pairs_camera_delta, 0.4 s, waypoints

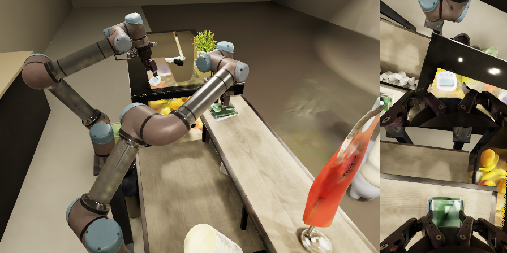R 151 -102 1313, -1 82 57, -34 -54 77, 75. L -210 -296 1430, 21 72 67, -53 -49 69, 87. Camera 1019, 1 -82 -58

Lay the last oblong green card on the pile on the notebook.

R: position x=-3 y=+9 z=+6 rotation rx=+0.0 ry=-0.1 rz=+0.1 grip=-41 | L: position x=+0 y=+0 z=+0 grip=+1
